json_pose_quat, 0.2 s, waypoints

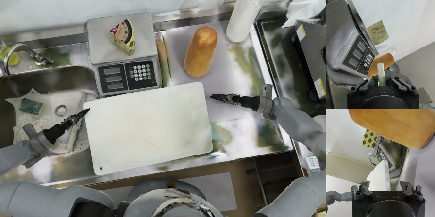R 509 -117 342, 6 100 -3, 28 -5 -96, 74. L 364 386 388, 70 -71 4, -34 -29 89, 17. Camera 87 41 1405, 30 4 -95, 13 -99 0
{"right": {"position": [0.509, -0.117, 0.342], "rotation": [0.685, -0.714, -0.080, -0.122], "gripper": 0.074}, "left": {"position": [0.364, 0.386, 0.388], "rotation": [0.584, 0.685, 0.108, 0.421], "gripper": 0.017}}

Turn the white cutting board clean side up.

{"right": {"position": [0.510, -0.103, 0.341], "rotation": [0.689, -0.710, -0.082, -0.121], "gripper": 0.051}, "left": {"gripper": 0.000}}
